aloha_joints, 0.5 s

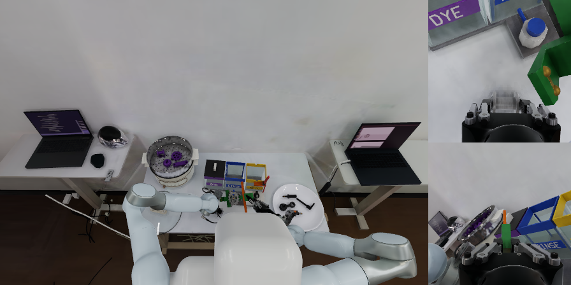R joints 22 17 -103 119 109 34 -10, 452 -130 261, 76 63 -17, 40 -66 -64, 14. L joints -18 -64 92 -92 -125 24 -39, 465 37 23, 24 -13 -96, -49 -87 -1, 50. Camera -68 36 1339, 64 1 -77, 1 -100 -1
[-0.322, -1.112, 1.601, -1.599, -2.177, 0.422, -0.673, 0.56, 0.377, 0.290, -1.804, 2.084, 1.908, 0.591, -0.172, 0.16]

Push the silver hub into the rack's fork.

[-0.359, -1.089, 1.600, -1.649, -2.195, 0.436, -0.688, 0.09, 0.377, 0.290, -1.804, 2.084, 1.908, 0.591, -0.172, 0.00]
